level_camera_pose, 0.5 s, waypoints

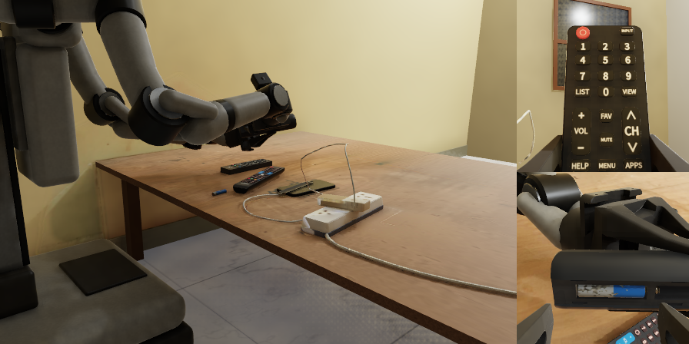R -7 169 1176, -41 39 83, 88 -9 47, 59. L 32 181 1244, 90 -34 -27, -25 -92 31, 45. Camera 341, 0 25 97, 100 0 0
R498542544459539583588491547059 L508545561590466473475408531045

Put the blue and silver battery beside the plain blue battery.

R496545550460538583588492546060 L508546562590466473475408531000
